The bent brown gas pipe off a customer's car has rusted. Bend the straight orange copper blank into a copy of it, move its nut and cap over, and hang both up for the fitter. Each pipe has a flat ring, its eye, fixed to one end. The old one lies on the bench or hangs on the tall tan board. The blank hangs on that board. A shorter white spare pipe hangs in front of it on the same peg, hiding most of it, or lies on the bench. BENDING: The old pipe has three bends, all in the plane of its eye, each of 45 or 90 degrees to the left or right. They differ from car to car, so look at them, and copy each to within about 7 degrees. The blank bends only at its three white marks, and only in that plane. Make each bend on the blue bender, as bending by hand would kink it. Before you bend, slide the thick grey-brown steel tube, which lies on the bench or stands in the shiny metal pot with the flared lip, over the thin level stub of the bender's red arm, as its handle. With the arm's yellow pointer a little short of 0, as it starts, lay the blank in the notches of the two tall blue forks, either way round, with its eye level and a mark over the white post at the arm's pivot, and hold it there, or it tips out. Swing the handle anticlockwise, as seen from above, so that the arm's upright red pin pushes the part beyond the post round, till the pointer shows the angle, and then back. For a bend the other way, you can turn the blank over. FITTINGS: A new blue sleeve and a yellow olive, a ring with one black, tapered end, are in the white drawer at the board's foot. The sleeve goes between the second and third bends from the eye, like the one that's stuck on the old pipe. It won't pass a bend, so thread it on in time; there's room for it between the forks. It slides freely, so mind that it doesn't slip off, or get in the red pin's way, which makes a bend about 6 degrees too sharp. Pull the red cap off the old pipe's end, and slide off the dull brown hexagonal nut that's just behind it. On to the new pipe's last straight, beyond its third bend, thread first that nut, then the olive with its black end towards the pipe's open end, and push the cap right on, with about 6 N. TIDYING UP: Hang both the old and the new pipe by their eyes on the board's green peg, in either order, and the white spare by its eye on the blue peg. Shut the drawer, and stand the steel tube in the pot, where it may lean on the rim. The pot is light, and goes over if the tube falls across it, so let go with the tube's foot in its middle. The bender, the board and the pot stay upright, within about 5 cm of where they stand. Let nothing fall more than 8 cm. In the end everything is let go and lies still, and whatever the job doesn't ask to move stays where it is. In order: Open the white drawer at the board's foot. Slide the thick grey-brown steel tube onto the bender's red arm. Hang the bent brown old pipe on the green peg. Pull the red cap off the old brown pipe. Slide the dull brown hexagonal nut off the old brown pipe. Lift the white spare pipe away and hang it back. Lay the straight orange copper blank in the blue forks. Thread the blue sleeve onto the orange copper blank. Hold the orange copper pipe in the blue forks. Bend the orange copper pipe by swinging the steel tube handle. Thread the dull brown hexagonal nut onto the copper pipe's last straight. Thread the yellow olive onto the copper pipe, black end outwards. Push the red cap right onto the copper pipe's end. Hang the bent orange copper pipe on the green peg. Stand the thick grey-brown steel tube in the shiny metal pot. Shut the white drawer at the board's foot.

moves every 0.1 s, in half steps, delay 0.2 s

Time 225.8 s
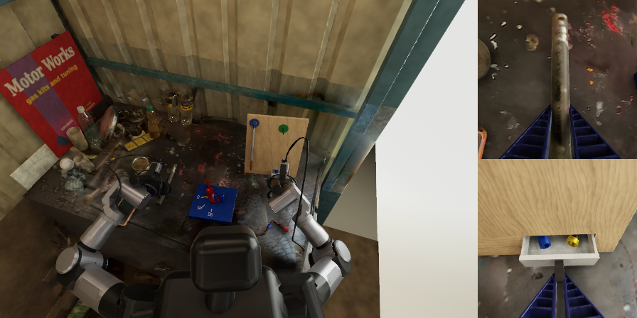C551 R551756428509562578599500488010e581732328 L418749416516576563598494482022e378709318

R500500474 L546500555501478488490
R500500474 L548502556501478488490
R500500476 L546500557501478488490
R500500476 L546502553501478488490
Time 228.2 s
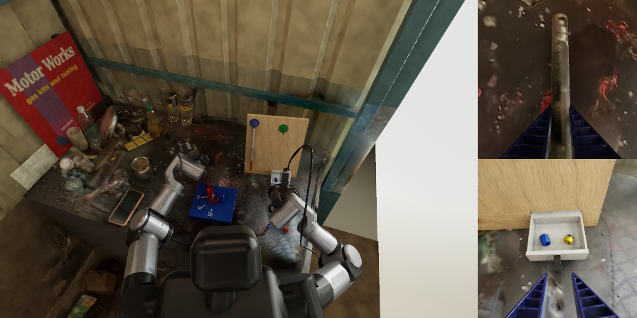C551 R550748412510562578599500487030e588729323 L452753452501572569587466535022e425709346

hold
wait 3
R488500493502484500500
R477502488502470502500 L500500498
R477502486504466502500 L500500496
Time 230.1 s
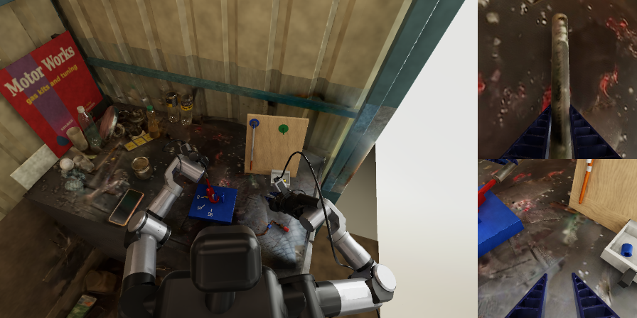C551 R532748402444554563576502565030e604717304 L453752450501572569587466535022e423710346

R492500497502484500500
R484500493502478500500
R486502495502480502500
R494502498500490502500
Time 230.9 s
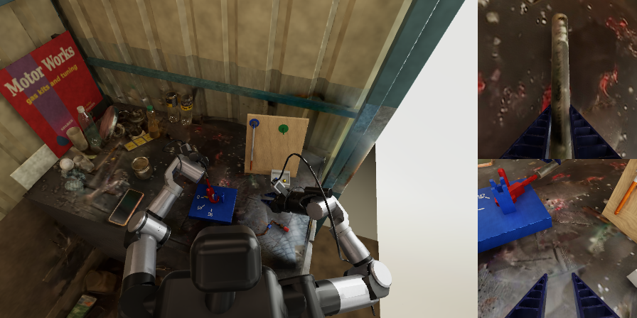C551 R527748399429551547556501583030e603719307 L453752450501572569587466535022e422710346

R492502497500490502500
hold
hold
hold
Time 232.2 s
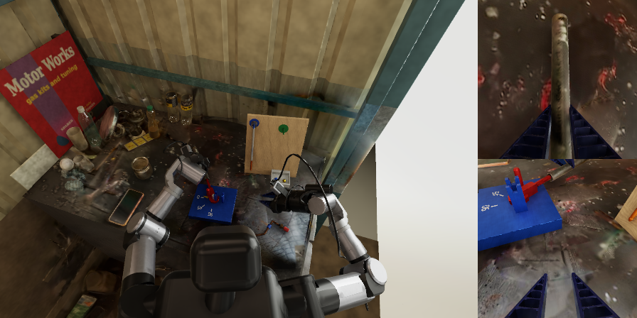C551 R525748398423550540546500589030e601721310 L454752448501572569587466535022e421712345

L501500492
L501500492
L501500490
L503500490
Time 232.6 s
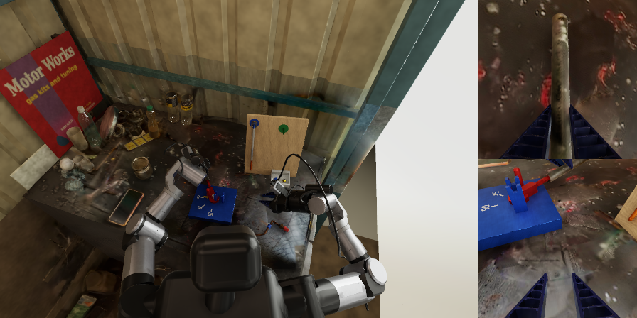C551 R525748398423550540546500589030e601721310 L455752446501572569587466535022e420713345

L498500496
hold
hold
hold
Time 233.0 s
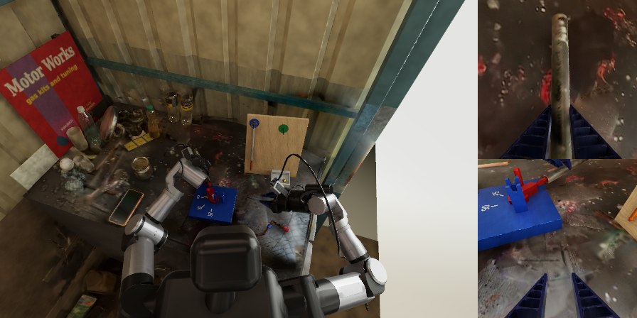C551 R525748398423550540546500589030e601721310 L455752444501572569587466535022e419713344

hold
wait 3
R504492494493500485500 L505500486
R509484487484502471500 L510500473
R509474485484500465500 L516500467
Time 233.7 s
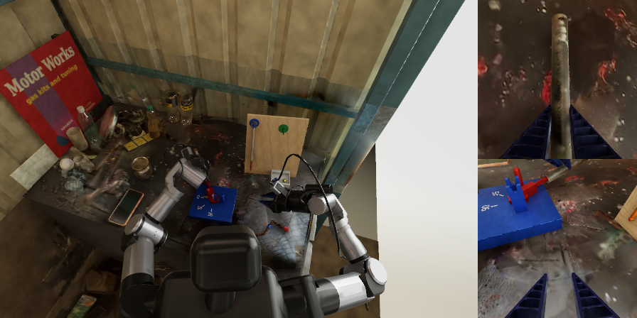C551 R525749398424552539547501588030e601719311 L455752444501572569587466535022e419714344

R507478482484500465500 L516498467
R509480485484500467500 L514498471
R509480487484500467500 L512498477
R511486487482502467500 L507502484
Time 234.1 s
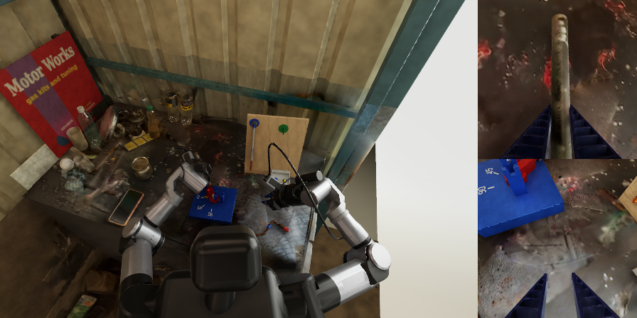C551 R527745394440573532548502588030e601707320 L457752438500572569587466535022e416716343

R511490485484502467500 L507506490
R511500483482502467500 L504504496500500500523
R511504483482502467500 L502504496500500500523
R511510481482502467500 L503482484500500500518
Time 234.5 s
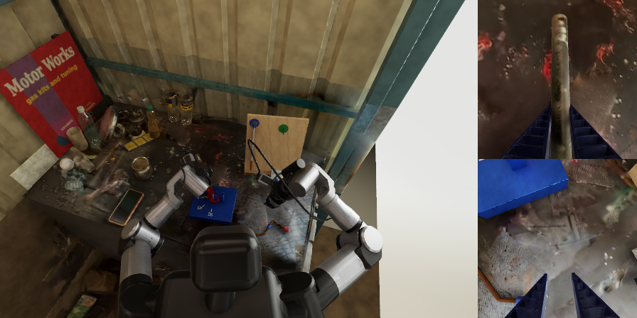C551 R530743390460589521549501587030e595699331 L458752435501572569587466535023e415718342

R516512479482504467500e461462537 L502460474
R518520471482504467500e468460528 L504444472
R524522470484504469500 L504444474
R514516477489502481500 L503464482
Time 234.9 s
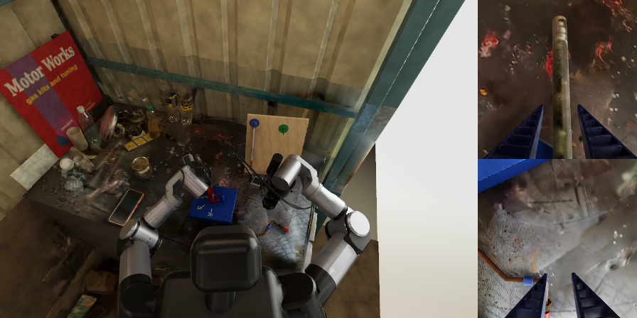C551 R532746386483598509552501586030e587694340 L458748432500572569587466535043e414717342

R511514483497504488500 L502484494
R513514481499504490500e508474495 L502496498
R514516477497502492500e511466491
R515510485499504492500
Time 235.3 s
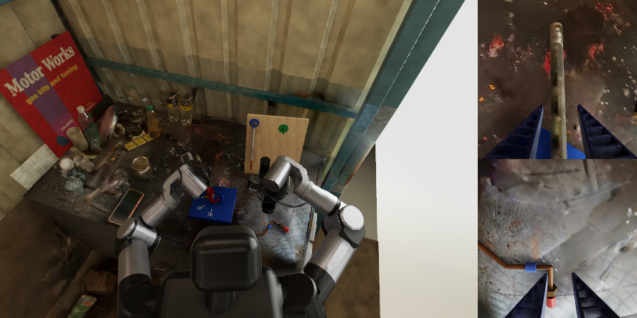C551 R535749381496600503554500584030e583691342 L458742429500572569588466535043e413715342

R509510487
R507508488498500496500 Le496486504
R507508490e502474496 Le494486504
R507508490498502496500e502468494
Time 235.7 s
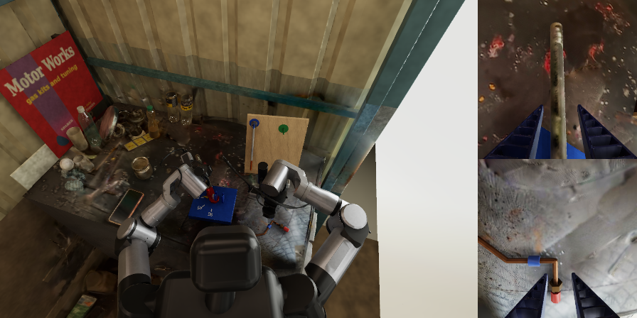C551 R537751377501600501555499584030e584688341 L458742429500572569587466535043e413715342

R511506493500502494500
R505506490
R502502496
Re500490498
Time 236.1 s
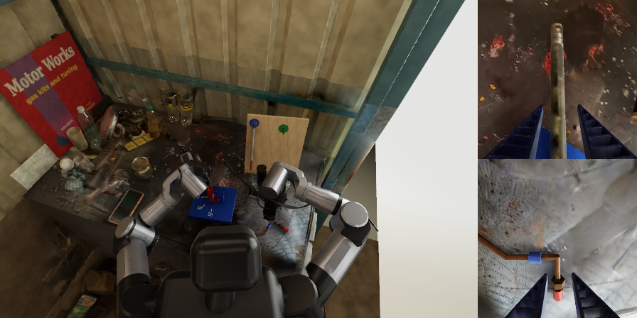C551 R539753375504600500555498583030e585684341 L458742429500572569587466535043e412713342

Re498490500
hold
hold
hold
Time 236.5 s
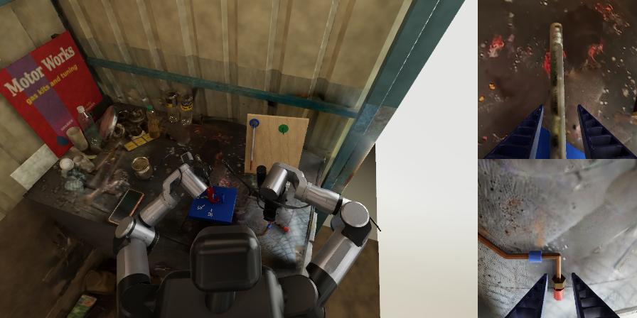C551 R539753375504600500555498583030e585683340 L458742429500572569587466535043e412713342

R502514496500502502490
R504524494502504504490
R509526493502504504494
R504514496
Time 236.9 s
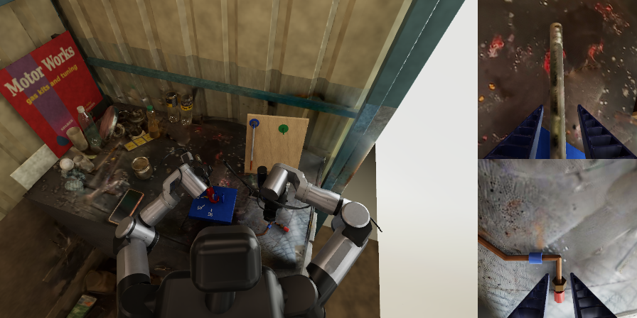C551 R539754375503600500556498583026e585683340 L459742429500572569587466535043e412713342

R502512498
R502512500e500490498
R502516498e500490498
R502508498
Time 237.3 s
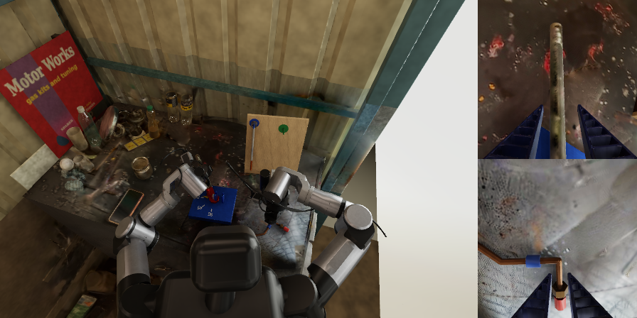C551 R540758374501600501557499582021e588684338 L459742429500572569587466535043e412713342

R500508498
R500510502
R502514500
R500510500
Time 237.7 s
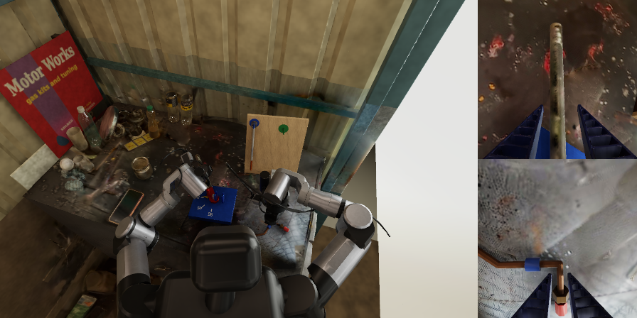C551 R540760374501600501557498582021e588683338 L459742429500572569587466535043e412713342

R500504500500502500480
R500502500500502500480
R500502500500502500492
R500502500500500500495
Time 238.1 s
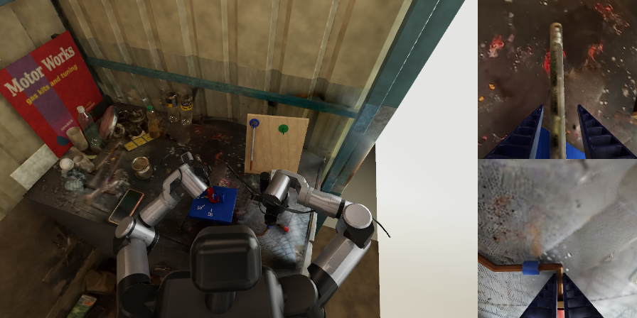C551 R540761374501600501557498582008e588683338 L459742429500572569587466535043e412713342

R500502500500500500495
R500502500500500500495
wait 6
R500486500 L516486479494502498490
R498470500 L529472456490504497490
R498458504 L536460448490506495494
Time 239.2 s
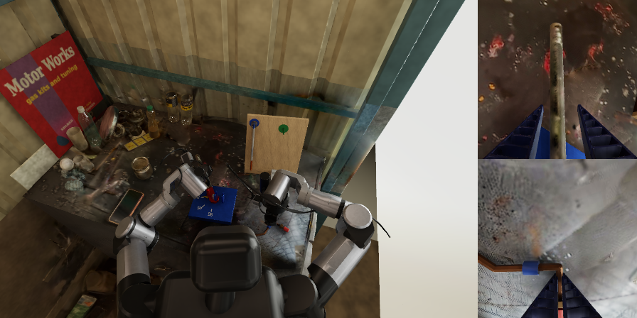C551 R540761374501600501557499582007e588683338 L459742428501573569587466535041e412713342

R500470504 L527474464494504498500
R490478505498506504495 L525472466494504498500e495468508
R480478505493508508495 L532470452488506495500e495456508
R475474508493510510495 L530460450490506497500
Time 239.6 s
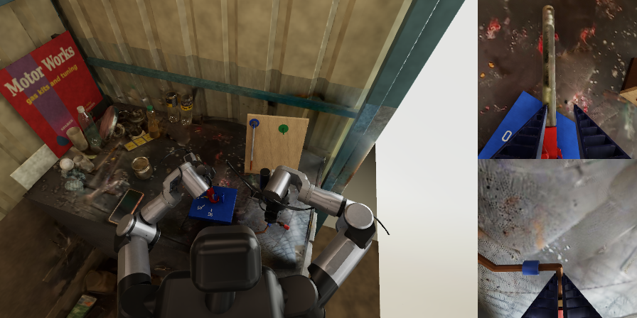C551 R540755374501600500558499581007e587681338 L465736419505577564588466534034e414709344

R483482507498506506495 L521474465494504498500
R475486508495510508495e489486507 L525474466494504498500
R463486507491514513495e483490511 L530470452488504497500e500452506
R461486513491516515495 L538460447488506495500e498440506
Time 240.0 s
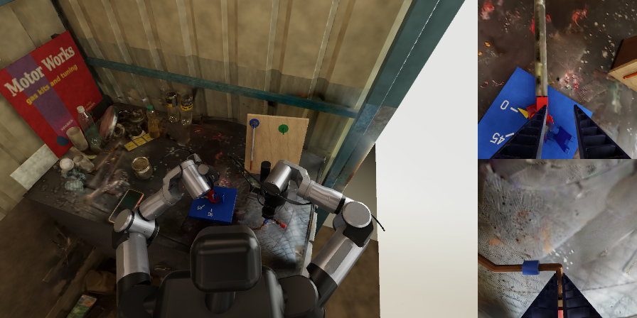C551 R535752375495600496562506578007e585681339 L470730410509581558588466534034e414703345

R473490508493512510495 L516472471
R469490508493512510495 L521476465494504498500
R461486509489514513495 L528472452488506497500
R457484513489516515495 L538462447490508495500e506448500
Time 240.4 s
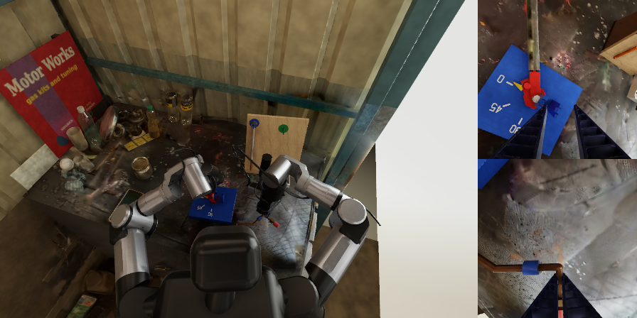C551 R528750376486599491569516571007e582680342 L476725401513585552588466533034e415694346

R473488510493512510495 L525474466494504496500e492448495
R469488508493512512495 L518482467494504498500
R457486509489516515495 L530488450488504497500
R455486513489516517495 L536484444488506497500
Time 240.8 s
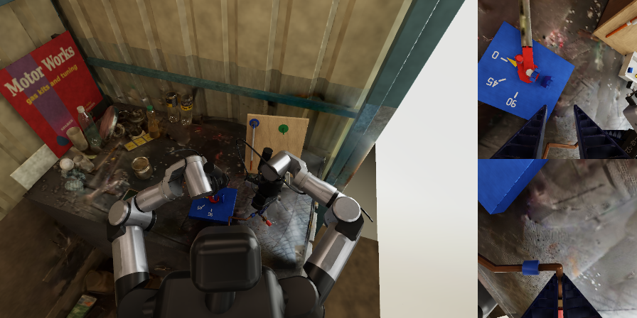C551 R521748378476596486573527563007e579681344 L482719392517587545588466532034e416687346

R455486513489516517495 L534506448490508495500e498474496
R453484513489518517495 L534528450490506495500e488480495
R455484511489518515495 L525538456490504499500
R457486511489516515495 L527542454490506497500
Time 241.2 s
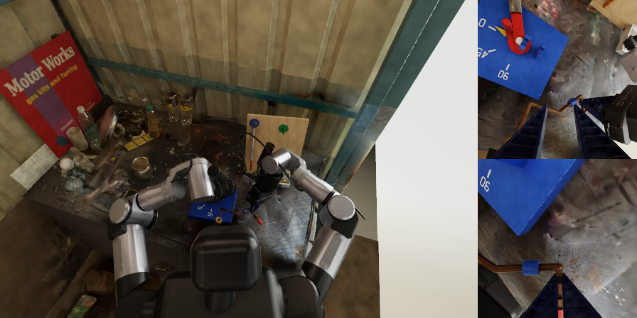C551 R512745380464591482575541552007e576683346 L490719381522590537589465531034e417684346

R461488509489514515495 L525548458490506497500
R467488510491514511495 L521546463492504497500e492496497
R473490508493512510495 L518536469494504498500e490484495
R480492505495506508495 L507520484
